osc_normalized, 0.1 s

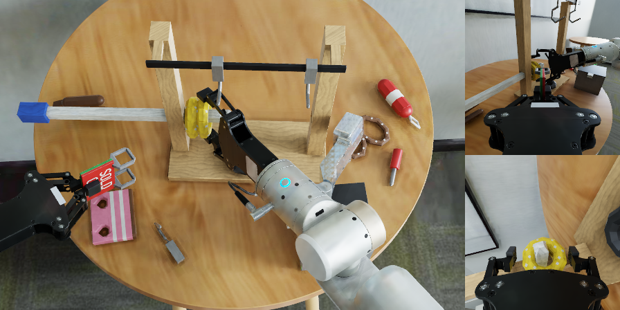R 597 58 95, 76 59 -27, -30 -5 -95, 67. L 479 200 140, 57 -80 -17, -81 -58 4, 6. Camera 150 3 877, 45 3 -89, 2 -100 -2

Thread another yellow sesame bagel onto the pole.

[-0.001, 0.001, -0.005, 0.000, 0.000, 0.000, -1.00, 0.000, 0.000, 0.000, 0.000, 0.000, 0.000, 1.00]
